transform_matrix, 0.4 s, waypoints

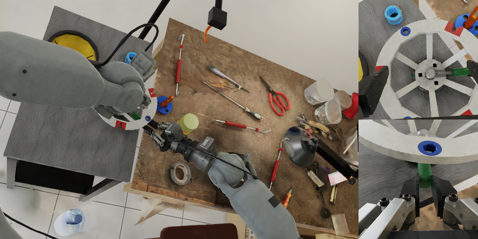R 466 -40 30, 46 73 -50, 87 -49 9, 16. L 514 45 131, 46 -26 -85, -49 -87 0, 89. Camera 82 235 926, 40 -37 -84, 11 -89 44
right matrix: 0.181 0.869 0.460 0.466 0.475 -0.487 0.733 -0.040 0.861 0.086 -0.501 0.030; gripper: 0.016
left matrix: 0.739 -0.490 0.462 0.514 -0.418 -0.872 -0.255 0.045 0.528 -0.004 -0.849 0.131; gripper: 0.089

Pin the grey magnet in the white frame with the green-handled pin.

right matrix: 0.181 0.870 0.460 0.471 0.475 -0.486 0.734 -0.031 0.861 0.086 -0.501 0.030; gripper: 0.000
left matrix: 0.739 -0.490 0.462 0.514 -0.418 -0.872 -0.255 0.045 0.528 -0.005 -0.849 0.131; gripper: 0.090
